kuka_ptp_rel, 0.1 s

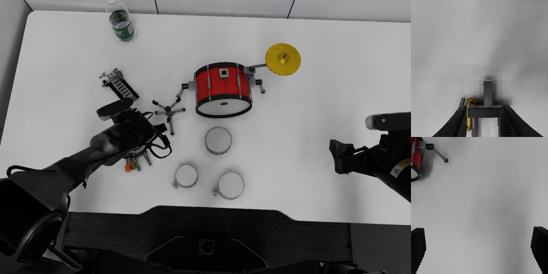R joints 10 60 -55 0 55 0, 268 -265 273, 56 11 -82, 17 -99 -2, 91. L joints -32 102 -57 21 52 -75, 288 212 64, 8 24 -97, 54 -83 -16, 27. Camera 100 16 864, 27 2 -96, 6 -100 0

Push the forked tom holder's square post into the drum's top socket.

R: GRIP(91.7)
L: PTP_REL {A1 0.36, A2 0.75, A3 0.48, A4 0.43, A5 -1.25, A6 -0.24}
L: GRIP(25.9)
